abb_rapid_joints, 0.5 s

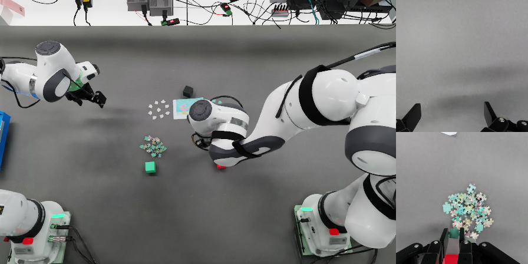R joints 49 20 8 -131 -20 141 57, 285 -124 54, 8 -20 -98, 30 -93 21, 20. L joints -2 10 -12 -142 5 152 -11, 459 396 82, 0 0 -100, -14 -99 0, 89. Camera -80 -29 1024, 40 -3 -92, -3 -100 2
T_ROB_R: MoveAbsJ [48.6,19.7,8.2,-131.3,-20.3,140.9,56.6], vmax, fine, tool0;
T_ROB_R: g_MoveTo 20.0;
T_ROB_L: MoveAbsJ [-2.4,10.1,-12.4,-142.0,4.7,152.0,-11.5], vmax, fine, tool0;
T_ROB_L: g_MoveTo 89.2;

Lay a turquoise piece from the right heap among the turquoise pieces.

T_ROB_R: MoveAbsJ [48.6,19.7,8.3,-131.4,-19.0,141.0,56.3], vmax, fine, tool0;
T_ROB_R: g_MoveTo 18.9;
T_ROB_L: MoveAbsJ [-2.4,9.9,-12.4,-142.1,4.7,152.0,-11.5], vmax, fine, tool0;
T_ROB_L: g_MoveTo 89.1;
